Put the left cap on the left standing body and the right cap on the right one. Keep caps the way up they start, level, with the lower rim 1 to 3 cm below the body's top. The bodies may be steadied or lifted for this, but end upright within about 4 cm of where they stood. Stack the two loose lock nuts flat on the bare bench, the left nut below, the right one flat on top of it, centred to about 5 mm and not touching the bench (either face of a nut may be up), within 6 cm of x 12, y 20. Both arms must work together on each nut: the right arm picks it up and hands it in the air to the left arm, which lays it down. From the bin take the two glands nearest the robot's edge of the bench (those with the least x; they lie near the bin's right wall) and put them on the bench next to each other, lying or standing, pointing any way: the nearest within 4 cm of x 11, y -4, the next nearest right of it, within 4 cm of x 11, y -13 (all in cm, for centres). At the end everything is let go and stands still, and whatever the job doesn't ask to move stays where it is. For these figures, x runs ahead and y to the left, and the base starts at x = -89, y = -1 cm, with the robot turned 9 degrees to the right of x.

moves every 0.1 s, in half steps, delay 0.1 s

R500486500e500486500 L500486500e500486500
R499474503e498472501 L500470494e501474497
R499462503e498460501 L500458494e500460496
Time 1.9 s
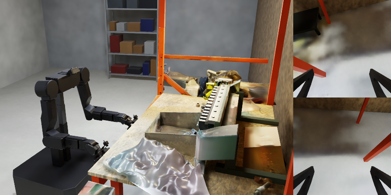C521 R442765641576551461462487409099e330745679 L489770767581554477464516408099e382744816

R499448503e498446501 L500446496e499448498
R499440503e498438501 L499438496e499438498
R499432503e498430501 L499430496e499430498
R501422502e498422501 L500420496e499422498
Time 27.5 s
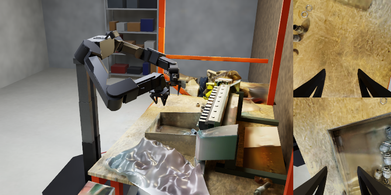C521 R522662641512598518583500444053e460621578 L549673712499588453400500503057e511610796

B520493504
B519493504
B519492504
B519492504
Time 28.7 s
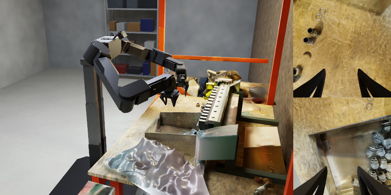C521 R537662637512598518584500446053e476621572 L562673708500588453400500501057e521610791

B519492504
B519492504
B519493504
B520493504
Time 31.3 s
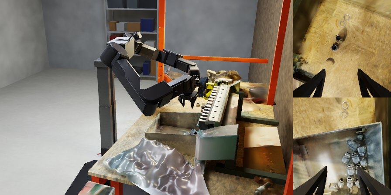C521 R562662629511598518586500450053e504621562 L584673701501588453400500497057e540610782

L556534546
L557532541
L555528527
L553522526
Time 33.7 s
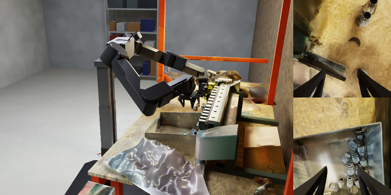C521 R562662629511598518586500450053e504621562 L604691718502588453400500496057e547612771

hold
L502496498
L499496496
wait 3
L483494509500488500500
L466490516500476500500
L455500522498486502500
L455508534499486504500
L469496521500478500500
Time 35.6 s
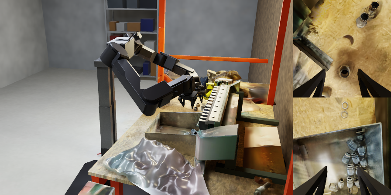C521 R562662629511598518586500450053e504621562 L594690720516588456406501467057e534616787

L481506521500492502500
L486504516
L492502515
L492502515
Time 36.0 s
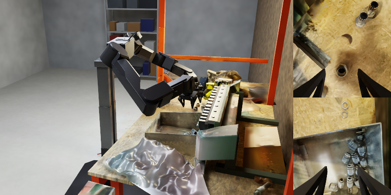C521 R562662629511598518586500450053e504621562 L592691720518588456407500464057e532617788

L493504517
L493504517
L494504515
L497500509
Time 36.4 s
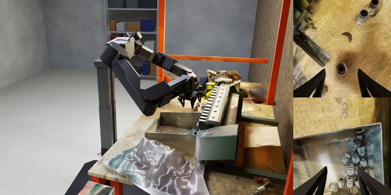C521 R562662629511598518586500450053e504621562 L592691722517588456407500463057e531617789

hold
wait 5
L500518502
L501534504
L499540504
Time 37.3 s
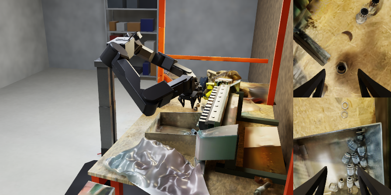C521 R562662629511598518586500450053e504621562 L592692723519588456407501463057e531617789

L500536500
L500530486
L496530478
L493528481
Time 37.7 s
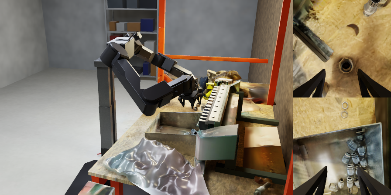C521 R562662629511598518586500450053e504621562 L593697725520588457408502461057e531619788

L495524485
L495522485
L495522483
L493524481
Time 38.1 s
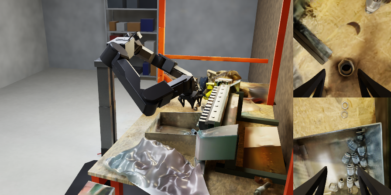C521 R562662629511598518586500450053e504621562 L593700725520588457408501461057e531620787

L493520483
L493514485
L495508485
L495508485
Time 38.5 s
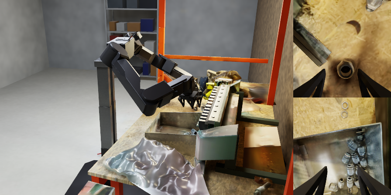C521 R562662629511598518586500450053e504621562 L593702725519588457408501461057e532621786

L495508485
L498504486
L499500494
hold
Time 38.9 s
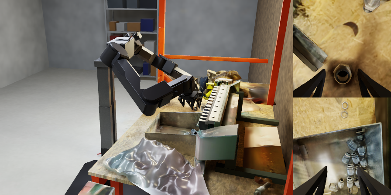C521 R562662629511598518586500450053e504621562 L592703723518588456407500462057e532622785

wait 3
L502496498
hold
L502496498
hold
L502496498
L502496500
hold
hold
L500498500500500500460
L500498500500500500460
L500498500500500500460
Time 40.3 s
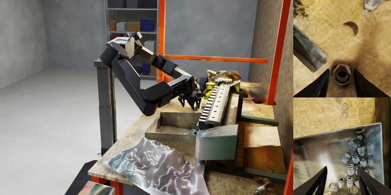C521 R562662629511598518586500450053e504621562 L592703723518588457407500462035e532622785

L500496500500500500472
L500496500500500500472
L500498500500500500472
L498464498500504498490
L494430499497506496490
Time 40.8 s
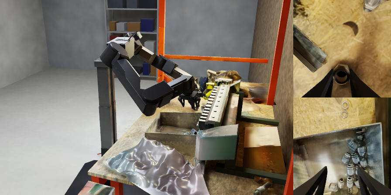C521 R562662629511598518586500450053e504621562 L592703723518589457407500462028e532622785

L491412483490518487490
L496412486488526478490
L489436471488528476490
L479456455488530476490
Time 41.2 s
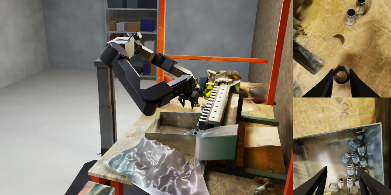C521 R562662629511598518586500450053e504621562 L588693718517585450403506477028e531618789

L471474446486530478490
L466486443487530480490
L458498440489530484490
L452502431487532484490
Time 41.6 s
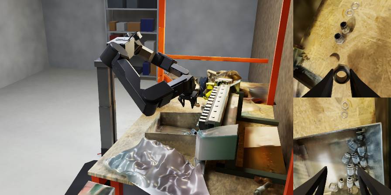C521 R562662629511598518586500450053e504621562 L585688708520577440403523497028e531618789

L449502425485532484490
L455502434488528488490
L464502455492520491490
L488502465495510497490
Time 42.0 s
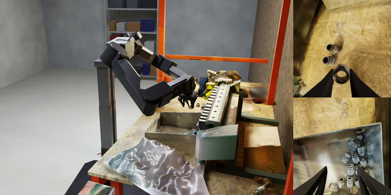C521 R562662629511598518586500450053e504621562 L579689696515570430407535514028e532622785

L501504471
L511504478
L516504487
L519498495
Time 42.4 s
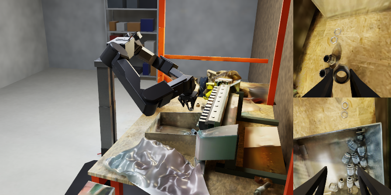C521 R562662629511598518586500450053e504621562 L578691690513569428408535517028e534624782

L521494491
L517492491
L515494492
L515494492
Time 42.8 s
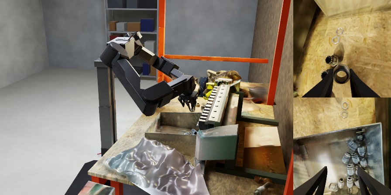C521 R562662629511598518586500450053e504621562 L580692689513569428408535517028e535625779

L515492493
L513490494
L514492496
L512490496
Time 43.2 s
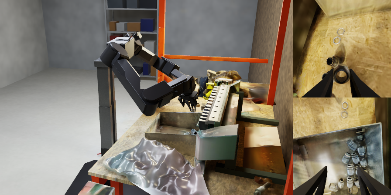C521 R562662629511598518586500450053e504621562 L581692688513569429408534517028e536625778

L510488496
L508488499
L508490501
L508490501
L506492501
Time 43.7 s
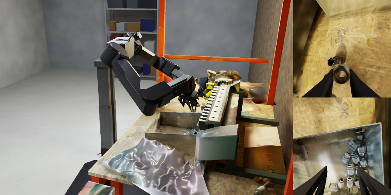C521 R562662629511598518586500450053e504621562 L581692687513569428408535517028e537625778

L502494502
L500496502
L500496500
L500496500
L500496500
L500496500
L500496500
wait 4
L507500495
L512502486
L515504479
L512506474
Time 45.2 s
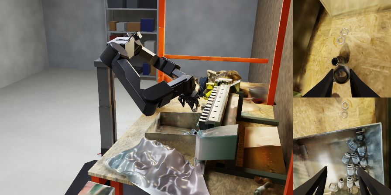C521 R562662629511598518586500450053e504621562 L584692686514569429408536516028e538625776

L511508478
L512508484
L510506486
L508504487
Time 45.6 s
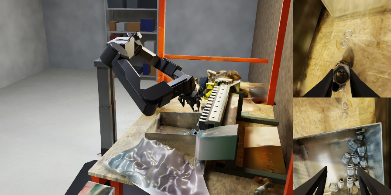C521 R562662629511598518586500450053e504621562 L586693683514568428408535516028e540625773

L506504489
L504504489
L502504489
L502502489
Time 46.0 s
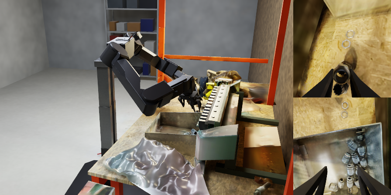C521 R562662629511598518586500450053e504621562 L587693682514568428408535516028e541625771

L501502492507500505490
L501500492511500508490
L502496489510500511490
L502498489512500512490
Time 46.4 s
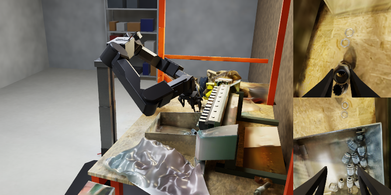C521 R562662629511598518586500450053e504621562 L587693682511573432407531518028e542625769

L503502491512500512490
L502502489512500512490
L503502491514500512490
L503502491512500512490
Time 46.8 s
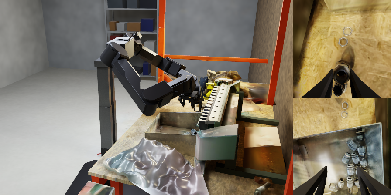C521 R562662629511598518586500450053e504621562 L587694681504580440404520520028e546623765

L503502491512500512490
L501506496514500512490
L501506494514500514490
L501506494512500514490
